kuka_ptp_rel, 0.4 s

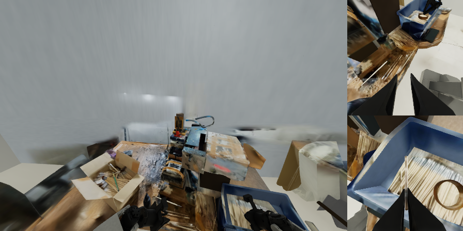R joints 15 -46 6 105 -45 -48 -2, 485 -373 129, 53 14 -83, 23 -97 -2, 5. L joints 8 51 -40 -112 24 27 29, 454 95 195, 30 -71 -64, -93 -37 -1, 30. Torso joints -54. Base. Camera 145 58 885, 94 0 -33, 0 -100 0

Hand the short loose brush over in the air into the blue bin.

R: PTP_REL {A1 -7.97, A2 -0.56, A3 8.02, A4 -9.69, A5 -2.33, A6 1.46, A7 -0.66}
R: GRIP(0.0)
L: GRIP(29.8)
